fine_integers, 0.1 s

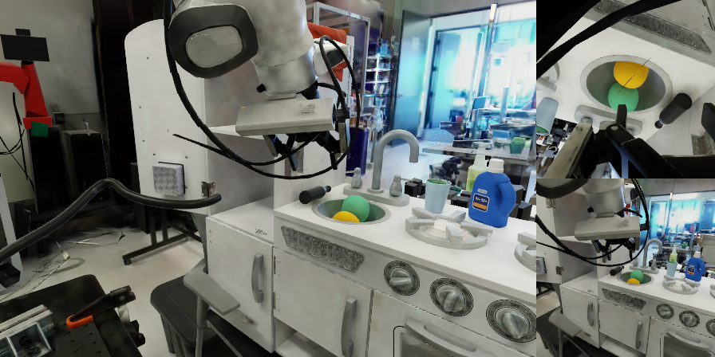R 659 -24 121, 51 16 -85, -49 86 -12, 70. Camera 237 -430 253, 59 76 -26, 79 -62 0
65940,-2446,12107,-6992,24841,289,6984

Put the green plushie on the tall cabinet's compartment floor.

70883,-2562,9604,-6618,24660,1338,7030
